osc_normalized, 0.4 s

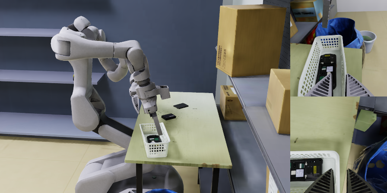R 458 -407 148, 28 5 -96, 21 -98 1, 25. L 349 -171 145, 21 -78 -59, -97 -22 -7, 25. Camera 537 -1764 813, -10 93 -34, 99 11 0

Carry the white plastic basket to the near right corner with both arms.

[0.000, 0.000, 0.000, 0.000, 0.000, 0.000, 0.56, 0.000, 0.000, 0.000, 0.000, 0.000, 0.000, 0.56]
